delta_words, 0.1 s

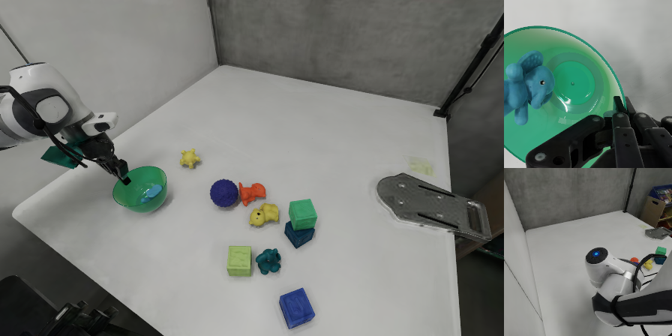R -411 516 444, 20 97 -11, -87 23 45, 4. Camera 584, -3 73 68, 100 4 0

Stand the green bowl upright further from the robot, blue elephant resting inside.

R left 1 up 5 away 3 tipnear 2 tipright 4 close 3
